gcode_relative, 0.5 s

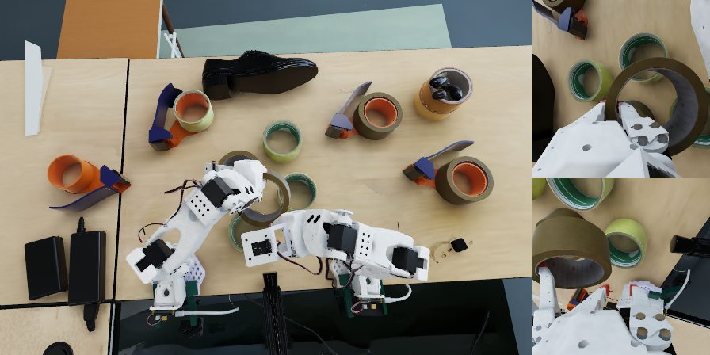R 48 -14 158, 14 49 -86, -96 -14 -24, 22. L 150 3 147, 33 -41 -85, -91 10 -40, 7. Camera 6 14 696, 26 -3 -96, -5 -100 2

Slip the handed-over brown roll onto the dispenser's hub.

T1 G91 G1 X6.5 Y7.7 Z-23.3 A-5.8 B-3.6 C10.4 S22.4
T2 G91 G1 X-8.0 Y-2.0 Z-8.0 A2.7 B1.4 C-3.4 S0.0
